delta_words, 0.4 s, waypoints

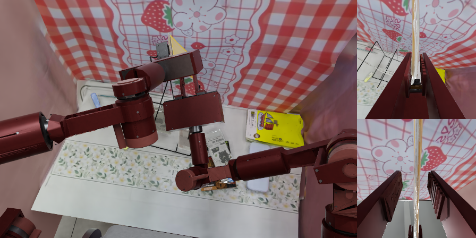R 27 666 449, -13 -27 95, -94 35 -3, 30. L -7 570 418, 23 70 67, 94 -34 4, 9. Camera 1146, 0 91 41, 100 0 0

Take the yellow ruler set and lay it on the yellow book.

R left 1 up 1 away 5 tipaway 0 open 1 L right 0 tipaway 0 close 9
